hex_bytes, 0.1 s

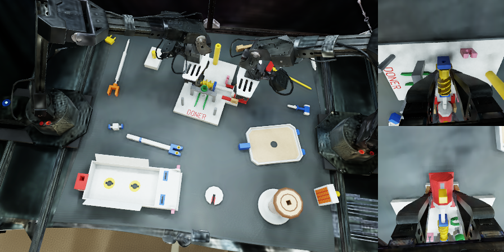R 178 758 432, 0 100 0, -32 0 -95, 36. L 42 760 479, 2 100 -1, 32 1 95, 17. Camera 802, 1 93 38, 100 -1 0

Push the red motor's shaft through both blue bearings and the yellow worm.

8108038008007F77FEFFF7FB7FF800800800800FFF
